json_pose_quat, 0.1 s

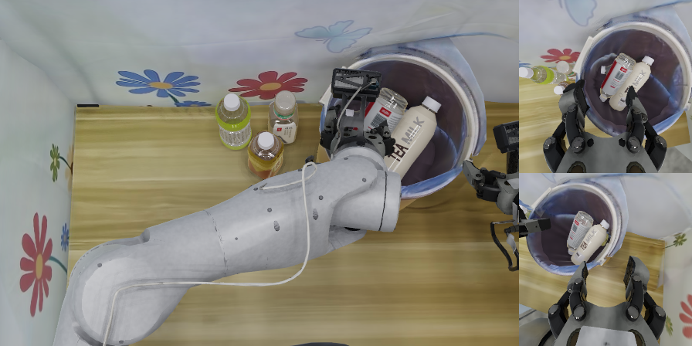R 422 -376 313, 72 16 -68, 12 -99 -10, 69. L 510 -189 298, 63 -21 -75, -24 -97 8, 68. Camera 207 8 1283, 24 -3 -97, -12 -99 0
{"right": {"position": [0.422, -0.376, 0.313], "rotation": [0.071, -0.915, -0.037, -0.395], "gripper": 0.069}, "left": {"position": [0.510, -0.189, 0.298], "rotation": [0.078, 0.930, -0.098, 0.347], "gripper": 0.068}}

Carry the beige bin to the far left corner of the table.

{"right": {"position": [0.457, -0.375, 0.321], "rotation": [0.032, -0.928, -0.009, -0.372], "gripper": 0.068}, "left": {"position": [0.515, -0.169, 0.310], "rotation": [0.053, 0.930, -0.056, 0.359]}}
